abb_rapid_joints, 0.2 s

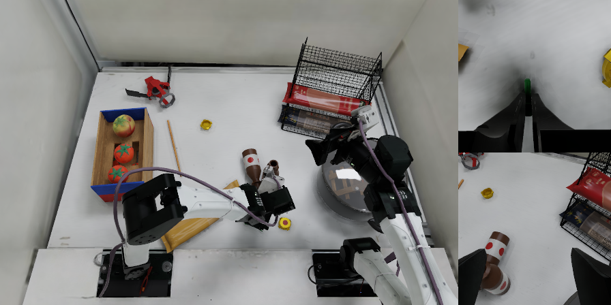R joints 6 41 38 -6 -25 2, 283 -204 260, 85 50 -16, 49 -87 -11, 80. L joints -73 107 68 -34 -18 -46, 135 -45 18, 37 -18 -91, -42 -91 1, 7. Camera -155 46 951, 49 -1 -87, 0 -100 1
T_ROB_R: MoveAbsJ [5.7,41.5,37.9,-5.9,-24.6,2.5], vmax, fine, tool0;
T_ROB_R: g_MoveTo 80.2;
T_ROB_L: MoveAbsJ [-73.2,107.4,68.4,-34.5,-18.5,-45.8], vmax, fine, tool0;
T_ROB_L: g_MoveTo 7.0;

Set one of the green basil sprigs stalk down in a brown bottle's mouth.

T_ROB_R: g_MoveTo 79.7;
T_ROB_L: MoveAbsJ [-73.3,103.9,73.9,-42.9,-18.5,-45.8], vmax, fine, tool0;
T_ROB_L: g_MoveTo 0.0;
